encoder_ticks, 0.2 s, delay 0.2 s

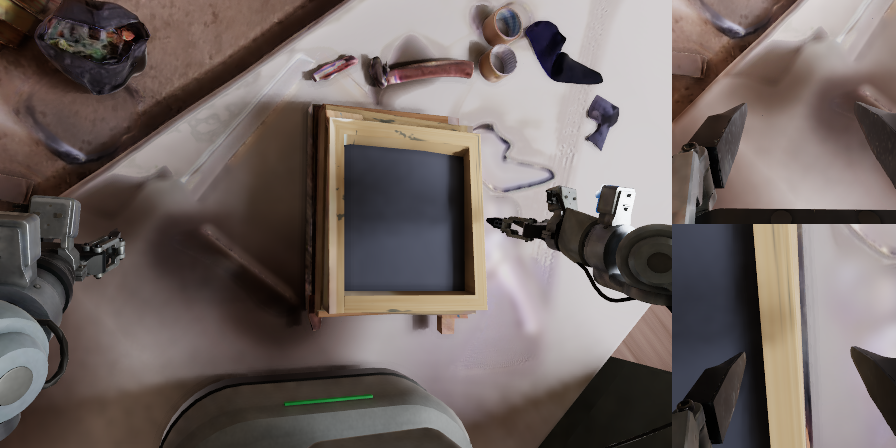R joints -1 7 -67 113 116 -31 34, 355 -355 226, 23 7 -97, -4 -100 -9, 70. L joints 26 8 42 -129 -108 26 -34, 324 363 296, 37 -1 -93, -4 -100 0, 69. Camera 294 198 940, 7 -28 -96, 0 -96 28
2035,2130,1285,3335,3367,1691,2433,70,2345,2139,2531,582,824,2347,1665,69

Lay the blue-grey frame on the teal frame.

2034,2012,1283,3368,3299,1654,2340,70,2345,2139,2531,582,824,2347,1665,70
